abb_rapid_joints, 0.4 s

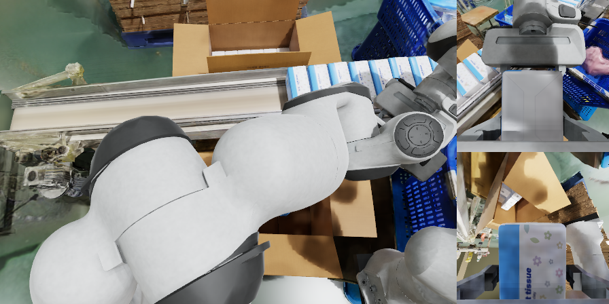R joints -32 21 14 -128 25 86 63, 341 -339 174, -62 69 -36, -74 -67 1, 78. L joints -63 25 -1 -112 22 160 11, 302 -294 217, 29 -31 -91, -75 -67 -1, 48. Camera 49 80 906, 35 1 -94, -4 -100 -3
T_ROB_R: MoveAbsJ [-32.0,21.4,13.7,-128.5,24.5,85.8,63.2], vmax, fine, tool0;
T_ROB_R: g_MoveTo 78.0;
T_ROB_L: MoveAbsJ [-62.7,25.3,-0.9,-112.0,21.8,160.3,10.6], vmax, fine, tool0;
T_ROB_L: g_MoveTo 47.7;

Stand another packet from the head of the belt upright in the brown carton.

T_ROB_R: MoveAbsJ [-32.3,23.1,13.2,-122.3,23.3,82.3,64.2], vmax, fine, tool0;
T_ROB_L: MoveAbsJ [-61.4,24.9,-2.1,-113.5,20.8,160.9,14.2], vmax, fine, tool0;
T_ROB_L: g_MoveTo 44.3;
